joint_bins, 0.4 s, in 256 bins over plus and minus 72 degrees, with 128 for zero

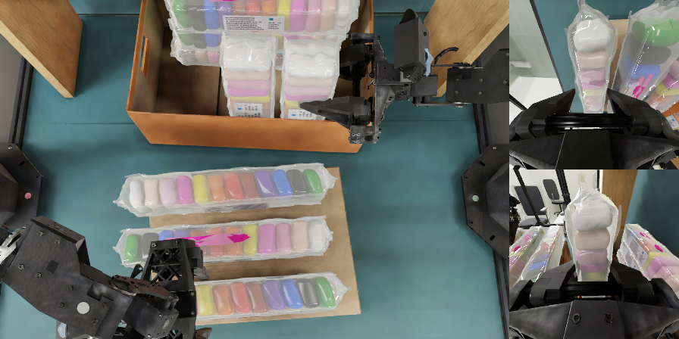R joints -32 -10 56 136 44 -150, 127 -84 200, 6 98 -17, 100 -6 -1, 40. L joints -26 8 7 9 62 147, -170 62 163, 2 -27 -96, 100 7 0, 63. Camera -157 -17 795, 27 1 -96, 1 -100 -1

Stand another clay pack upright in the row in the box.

128 131 129 130 131 125 0 128 130 131 129 123 127 255
